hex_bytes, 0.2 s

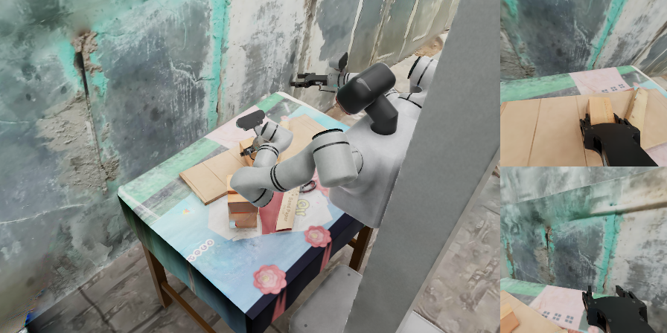R 191 855 1412, -85 27 46, 48 2 87, 64. L 9 976 1122, -20 75 64, 89 -14 44, 63. Camera 1040, 0 69 73, 100 0 0

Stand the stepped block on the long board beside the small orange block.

80080080080080080000084C8057A38047F7802000
